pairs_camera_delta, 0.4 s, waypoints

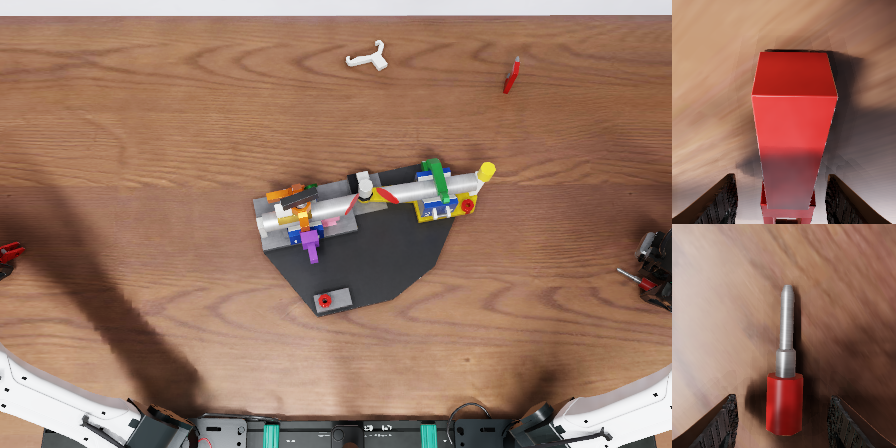R 516 102 906, -24 15 96, 59 -77 27, 44. L -556 65 918, 31 -5 95, -75 -62 22, 43. Camera 908, 0 -32 -95

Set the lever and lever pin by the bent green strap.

R: position x=-1 y=+1 z=+2 rotation rx=-0.2 ry=-0.1 rz=+0.1 grip=+1 | L: position x=+0 y=-5 z=-2 rotation rx=+0.2 ry=-0.5 rz=+0.1 grip=+1
